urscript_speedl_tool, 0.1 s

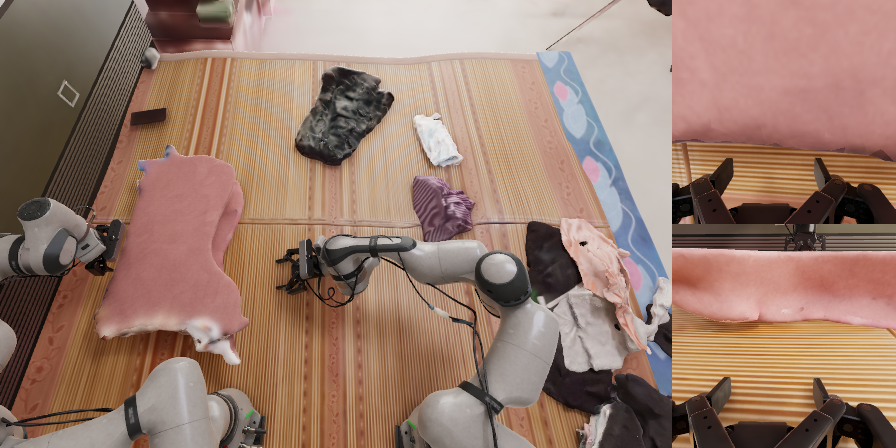R -182 1111 354, -91 40 -8, -8 1 100, 89. L -704 1062 396, -3 100 3, 2 3 -100, 89. Camera 1134, 1 90 44, 100 -2 0

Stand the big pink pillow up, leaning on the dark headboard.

speedl(in_tool([-0.002, -0.006, -0.002, 0.00, 0.00, 0.00]), a=5) # right
rq_move(1) # right
speedl(in_tool([0.010, 0.001, 0.001, 0.00, 0.04, 0.00]), a=5) # left
rq_move(1) # left
